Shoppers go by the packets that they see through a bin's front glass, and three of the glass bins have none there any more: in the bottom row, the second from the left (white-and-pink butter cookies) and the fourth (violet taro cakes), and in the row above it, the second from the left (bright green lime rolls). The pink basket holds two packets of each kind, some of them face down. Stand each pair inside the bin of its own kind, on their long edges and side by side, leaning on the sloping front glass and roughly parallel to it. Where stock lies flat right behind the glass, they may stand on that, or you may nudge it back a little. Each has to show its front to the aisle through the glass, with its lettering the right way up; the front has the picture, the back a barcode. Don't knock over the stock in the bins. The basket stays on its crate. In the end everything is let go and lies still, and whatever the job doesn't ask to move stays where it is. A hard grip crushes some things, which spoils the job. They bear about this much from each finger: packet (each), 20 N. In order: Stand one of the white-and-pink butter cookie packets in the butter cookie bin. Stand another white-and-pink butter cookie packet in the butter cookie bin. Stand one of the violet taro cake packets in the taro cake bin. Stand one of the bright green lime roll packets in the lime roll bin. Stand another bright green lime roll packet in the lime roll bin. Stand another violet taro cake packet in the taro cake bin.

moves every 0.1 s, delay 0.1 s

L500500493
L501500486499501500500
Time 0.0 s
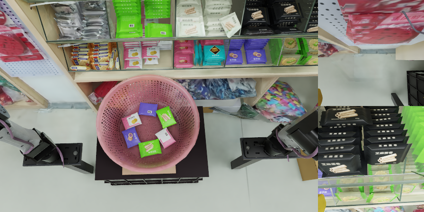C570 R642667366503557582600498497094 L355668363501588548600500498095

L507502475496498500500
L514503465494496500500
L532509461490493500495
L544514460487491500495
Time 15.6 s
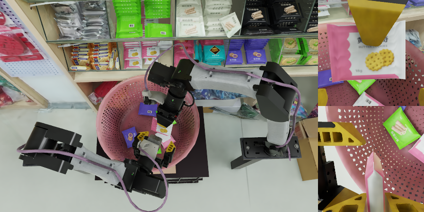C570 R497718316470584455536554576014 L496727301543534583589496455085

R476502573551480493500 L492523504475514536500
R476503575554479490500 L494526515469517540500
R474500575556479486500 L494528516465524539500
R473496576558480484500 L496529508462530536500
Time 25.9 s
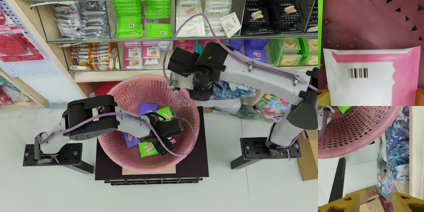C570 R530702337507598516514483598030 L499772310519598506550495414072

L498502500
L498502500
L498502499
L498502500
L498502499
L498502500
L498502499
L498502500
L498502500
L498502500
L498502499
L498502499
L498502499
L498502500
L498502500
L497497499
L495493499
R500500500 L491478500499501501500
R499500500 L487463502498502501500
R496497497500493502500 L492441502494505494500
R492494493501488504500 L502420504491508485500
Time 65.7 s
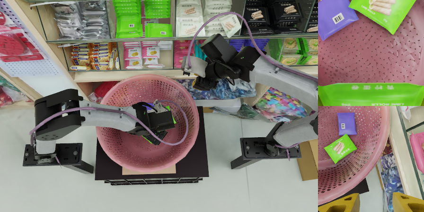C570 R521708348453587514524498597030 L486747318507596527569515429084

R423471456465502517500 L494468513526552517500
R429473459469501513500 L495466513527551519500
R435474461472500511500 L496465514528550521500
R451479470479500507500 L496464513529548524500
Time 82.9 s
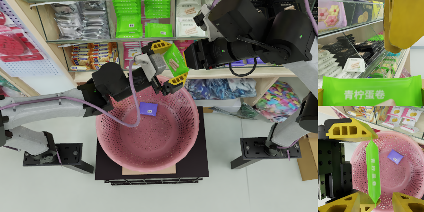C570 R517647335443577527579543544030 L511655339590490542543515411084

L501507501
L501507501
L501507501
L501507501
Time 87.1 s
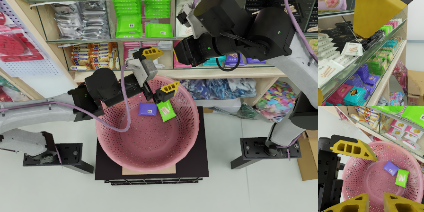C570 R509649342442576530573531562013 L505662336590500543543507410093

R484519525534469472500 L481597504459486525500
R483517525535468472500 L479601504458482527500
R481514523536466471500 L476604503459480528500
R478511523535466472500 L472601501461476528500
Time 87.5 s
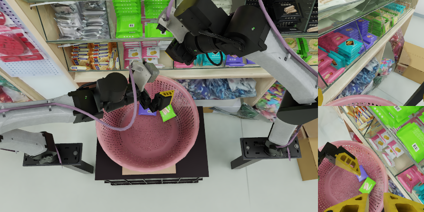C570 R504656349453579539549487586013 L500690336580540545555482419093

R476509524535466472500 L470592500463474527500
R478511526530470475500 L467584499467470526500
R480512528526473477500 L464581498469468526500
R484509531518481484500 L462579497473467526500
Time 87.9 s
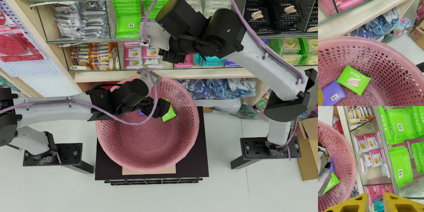C570 R497660355459578547512453588013 L494717336555572541577473443093

R488507534513487489500 L461577497477468525500
R494504533508494495500 L467572500483472522500
R498502529505498497500 L472568504488476518500
R498501517 L478559508494483514500
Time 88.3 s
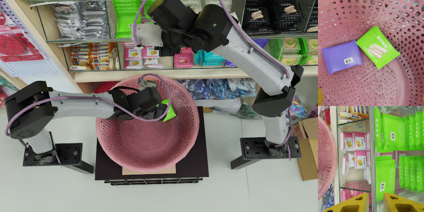C570 R495662364461577551499444583013 L488741334529590533593481469093

R496500509 L481553511497489511500
R497504503 L483538513500492508500
R497504503 L483528512501494507500
R497504503 L484516508501495505500
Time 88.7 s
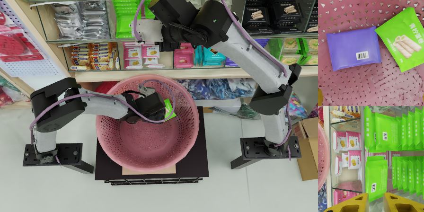C570 R495661366460575552499443582013 L485755335520593531596487477093

R497504503 L484510506501496505500
R498505502 L483508504501497506500
R500505501 L481509503501497507500
R502503500 L480509502501497508500
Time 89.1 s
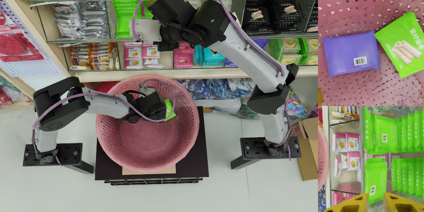C570 R494662367460575552499442582013 L486755336522592532596485477093

R502502500 L480509502500497508500
R502502500 L481509502500497507500
R501501500 L484508501500498506500
L489505500500499504500
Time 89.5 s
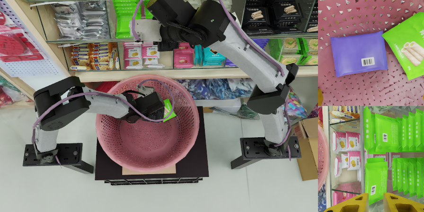C570 R494662367461576552498443582013 L483757337517593533597490479093

L496502499
hold
hold
hold
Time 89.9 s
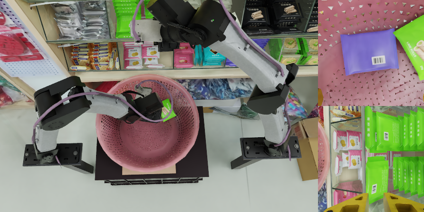C570 R494663367461576552498443582013 L481758337515593533598492480093

hold
hold
hold
hold
hold
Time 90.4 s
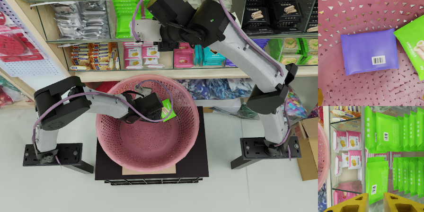C570 R494662367461576552498443582013 L481758337515593533598492480093

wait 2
L510498501502508497500
L519497502504516494500
L527497503508528490500
L531497503510538488500
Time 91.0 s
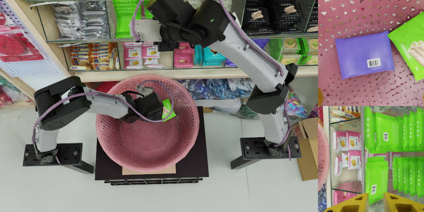C570 R494662367461576552498443582013 L484758338521592534595490470093

L531496503515545486500
L534492505519548485500
L533489504524549484500
L533485503527549484500
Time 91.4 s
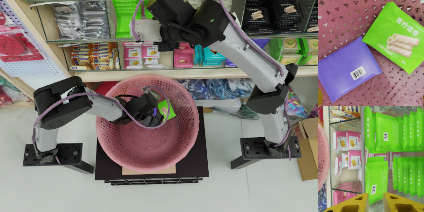C570 R494662367461576552498443582013 L488760338541585532574489433093

L526487501526543486500
L520488501524537487500
L516489501518527490500
L512491500513519492500
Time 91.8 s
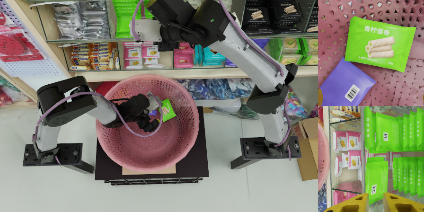C570 R494662367461576552498443582013 L489761337557576530546501411093

L512489501508512493500
L511490501505508493500
L509491501503506494500
L507493501502505495500
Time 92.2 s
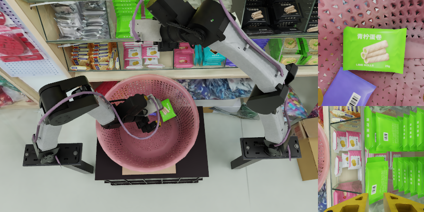C570 R494662367461576552498443582013 L491760338561573530539505408093

L506494500501504496500
L506494500501503496500
L505495500501503497500
L504497500501502498500
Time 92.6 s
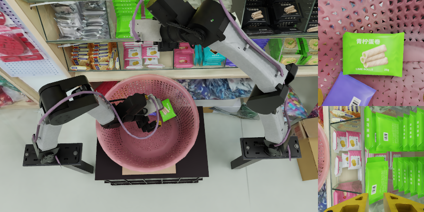C570 R494662367461576552498443582013 L492759338564571529537505407093

L502498500
hold
hold
hold
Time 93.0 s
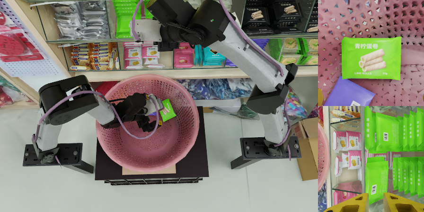C570 R494662367461576552498443582013 L493759338565570529536505407093

L500505500499500502500
L501511501498501505500
L508516505498501506500
L516518509498501507500
L521518511499501505500
L522519511499501504500
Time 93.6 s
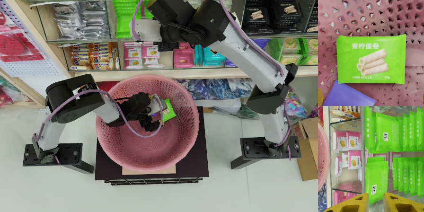C570 R494662367461576552498443582013 L497764340562574527534505406093

L516519508499501503500
L512518506499500503500
L508513503
L507510503
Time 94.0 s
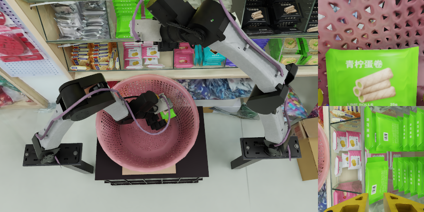C570 R494662367461576552498443582013 L501770342560575526534505406093

L506506502
L505504502
L505501502
L504501501
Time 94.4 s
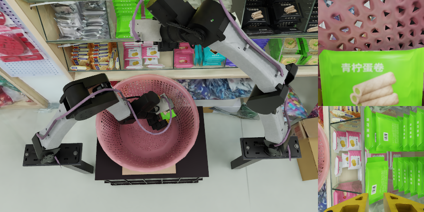C570 R494662367461576552498443582013 L501771342560576526534505406093

L503501501500500501495
L503501501500500501495
L503501501500500501494
L502501501500500501494
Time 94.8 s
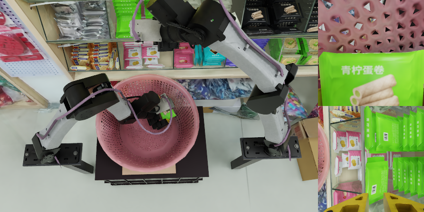C570 R494662367461576552498443582013 L502771342560575526534505406089

L501501500500500501494
L500501499500500501495
hold
hold
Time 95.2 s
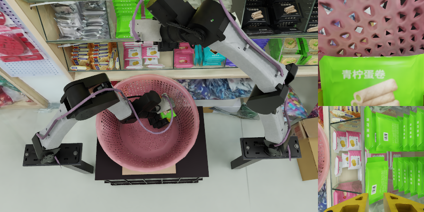C570 R494662367461576552498443582013 L502771343560576526534505406084

hold
L499501500500500501507
hold
hold
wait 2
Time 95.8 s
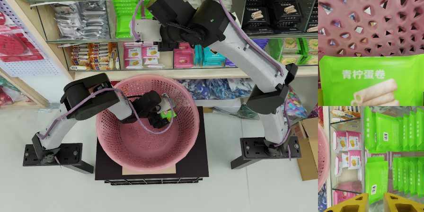C570 R494662367461576552498443582013 L503771343560576526533505406084

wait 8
R501500494499502501500 L497498499
R501499488499503502500 L496495498499500502500
R505498474493508506514 L492483496
R508493461488512510514 L488471493499499503500
R517482455480520518512 L488448493503498499500
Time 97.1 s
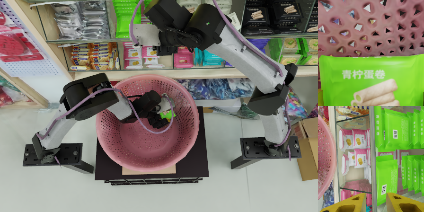C570 R494666362463579549503449586026 L500771341556579524533505406084

R526479454473527523500 L495426497509497492500
R534482457466534524500 L507409503517496484500
R536486459462537524500 L515403508522496479500
R533489464463535521500 L518404512525494477500
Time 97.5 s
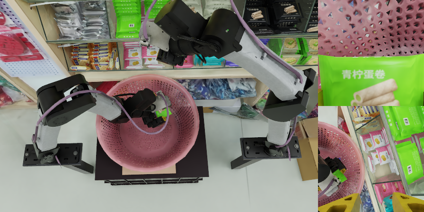C570 R501659349457581539537477590030 L498750340561572533535513407084

R532493467465532518500 L520402515527492474500
R526494475474524513500 L519398515527490472500
R521495481481517509500 L517394514526489469500
R513497488489510505500 L512389513525488467500
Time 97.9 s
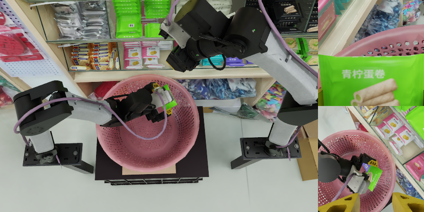C570 R508657342453584528561508579030 L503726342570549551544526414084

R509499493493506502500 L508387512523487466500
R507501495496503500500 L503386509521487465500
R507501496497502500500 L500385506519487463500
R506500497 L498389503516489464500
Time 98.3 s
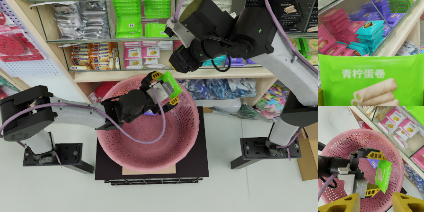C570 R509657341453584526565513575030 L506702344573521565559530425084

R506500497 L497392501513490465500
R506499497 L495408500510493470500
R505498498 L493423499508495475500
R503498499 L493443499506497481500
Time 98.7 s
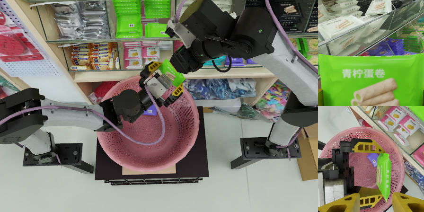C570 R510657340453585526565513575030 L507685345570501571569525432084

L494456498504498485500
L495461498503499486500
L495463497503500487500
L495463497503500487500
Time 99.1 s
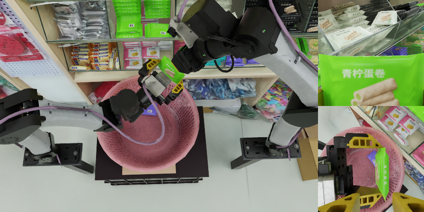C570 R511656340453584526565514575030 L506681345569498573571524434084

L496463497503500487500
L496466497503500488500
L497475498502500491500
L498488499501500495500
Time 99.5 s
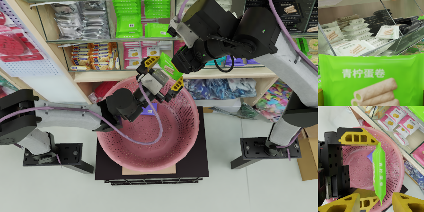C570 R511656340453584526565514575030 L506672344568488573573518434084

hold
L501504500
L501505500
L501505500
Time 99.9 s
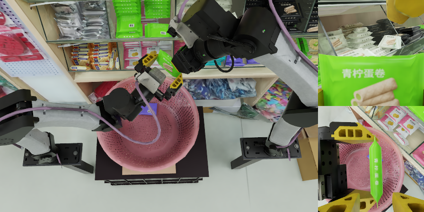C570 R511656340453584526565514575030 L505671344567486573574516435084

L501505500
L501505500
L501505500
L501505500
L501505500
L501505500
R495502503501499501500 L501505500
R490504507502499502500 L501504500
R485511511 L501504500
R481515514503499502500 L501504500
R482519513502499501500 L500503500
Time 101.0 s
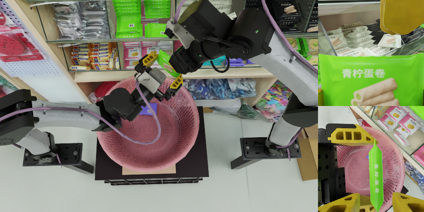C570 R508661342454585525566513574030 L505671344567487573574517435084

R483519511502499501500 L500503500
R487516509501499501500 L500503500
R490512507501499500500 L500503500
R493504505502499501495 L500502500
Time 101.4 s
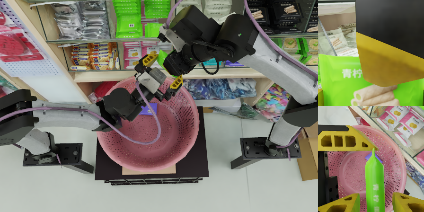C570 R506668344455586525566513574030 L505671344567487573574517435084

R494501504502499501495 L500502500
R496501503501499500494
R497500502501499500494
R497500502501499500494
